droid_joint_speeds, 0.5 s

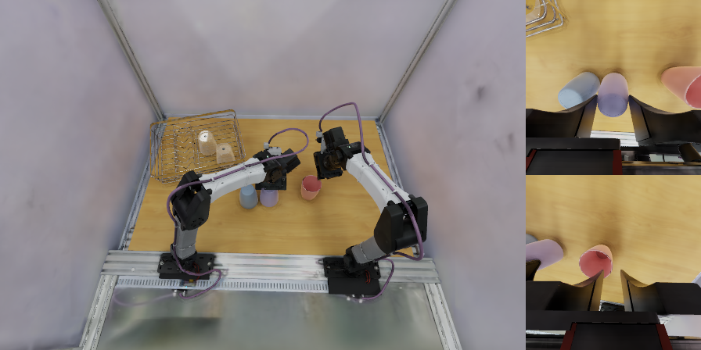R joints 18 87 73 -52 0 6, 314 -206 144, 39 11 -91, 21 -98 -3, 34. L joints -54 111 94 -58 -24 -51, 280 1 115, 47 4 -88, 3 -100 -3, 62. Camera -170 16 945, 52 1 -86, 3 -100 0

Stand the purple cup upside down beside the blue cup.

[0.02, 0.04, -0.23, 0.27, 0.01, 0.02, 0.60, 0.01, 0.02, -0.05, 0.03, 0.01, 0.01, 0.75]
